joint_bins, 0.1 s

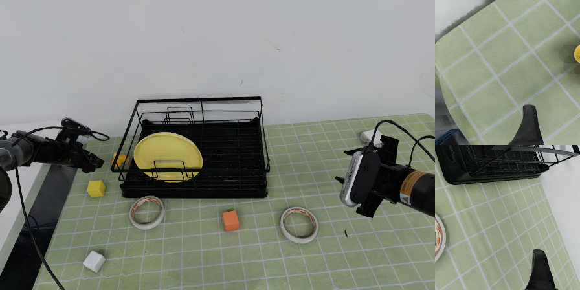R joints 9 80 -30 -43 -17 -22, 352 -201 216, 76 32 -57, 65 -35 67, 46. L joints 23 140 -100 -47 36 89, 547 430 64, 53 -19 -83, -53 -84 -14, 53. Camera 25 38 651, 68 3 -73, -2 -100 -6

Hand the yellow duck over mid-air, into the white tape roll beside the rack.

130 130 127 115 121 130 117 131 136 120 117 141 135 136
